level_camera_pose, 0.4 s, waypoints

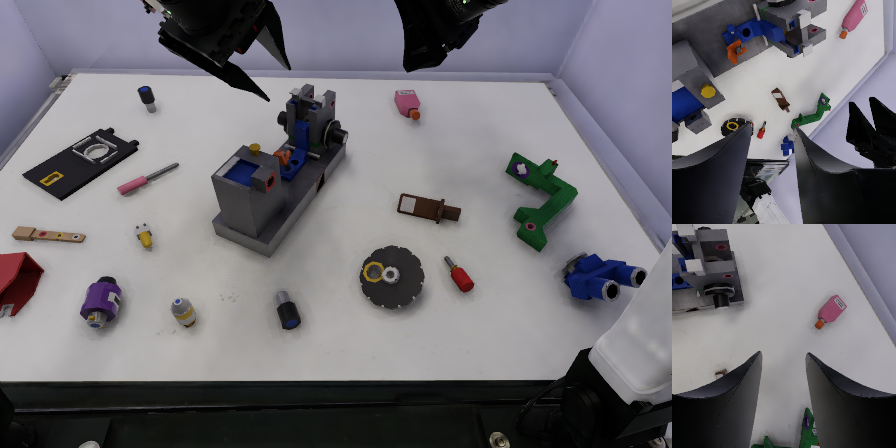R 126 264 554, -50 64 58, 59 -24 77, 44. L -78 247 445, 25 84 48, 55 -53 64, 43. Camera 483, 2 76 65, 100 -3 0
R531566389450564558559476577044 L480562361525584548555447564043

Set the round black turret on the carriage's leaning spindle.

R531567388450565557559477578044 L480567349524587543560451564044
